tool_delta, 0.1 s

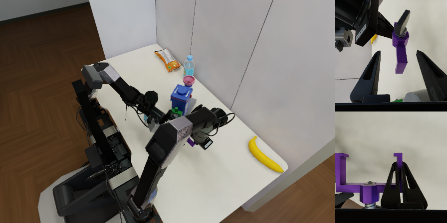R 130 762 451, -3 97 23, 68 19 -71, 8. L 41 717 486, 81 38 -45, -53 80 -27, 56. Camera 831, 0 77 64, 100 0 0

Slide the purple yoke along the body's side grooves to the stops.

R500500500500500500492 L501504510501500502501
